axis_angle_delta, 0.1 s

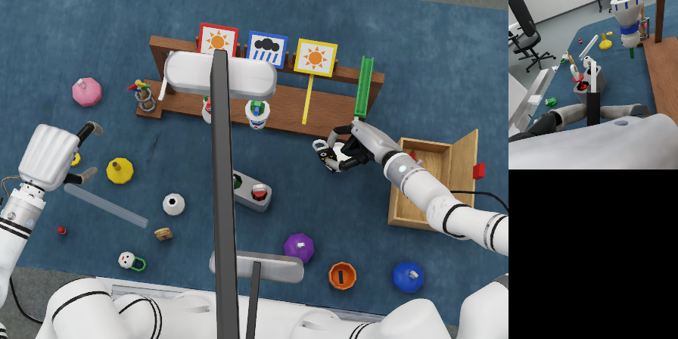R 361 -107 152, -24 87 -43, 94 11 -31, 13, tips 0 97 120, -16 110 148, -14 79 81, -30 80 71, -46 83 61. L 298 327 240, 33 -59 -73, 87 -11 48, 62, tips 3 79 136, 19 135 150, 18 80 81, 34 81 71, 54 79 71. Camera -4 -1 1354, 26 3 -97, 11 -99 0

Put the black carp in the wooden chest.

right position: -0.3 -2.6 -1.4; rotation: -0.92 0.38 -0.04 9.6; gripper: 0.0; thumb: 0.0 0.0 0.0
left gripper: 6.1; thumb: 0.0 0.0 0.0; index: 0.0 0.1 0.0
